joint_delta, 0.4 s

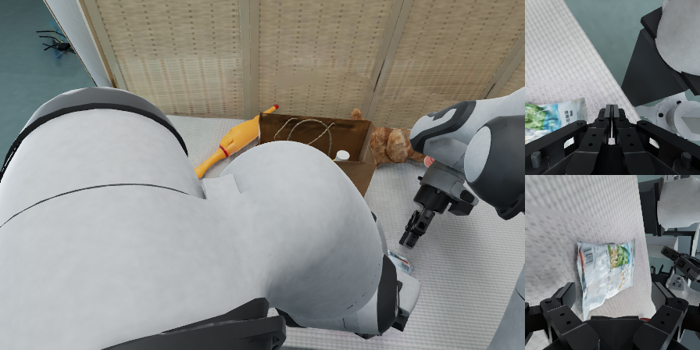R joints -6 38 -11 -105 17 88 48, 407 -313 69, -70 41 -58, -51 27 81, 85. L joints -56 13 -8 -141 -59 157 68, 200 -210 75, -23 -36 -90, -85 52 1, 2. Camera 7 40 789, 63 3 -78, 9 -100 3

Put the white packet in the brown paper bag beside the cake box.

R501518498531493476507501 L503525496513473522513498
